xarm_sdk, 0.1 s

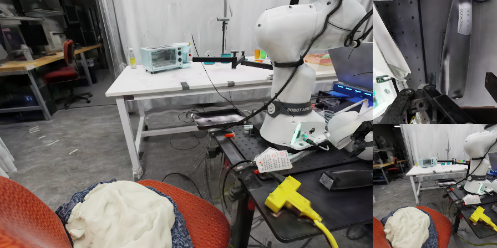R -222 -61 81, 32 -2 -95, -95 5 -32, 68. Camera -476 411 408, 87 -14 -48, -19 -98 -5
arm.set_servo_cartesian([-222.2, -61.1, 81.2, -161.3, -0.2, -92.9])
arm.set_gripper_position(649)

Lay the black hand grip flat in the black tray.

arm.set_servo_cartesian([-208.9, -64.5, 43.8, -160.3, -0.2, -93.3])
arm.set_gripper_position(655)
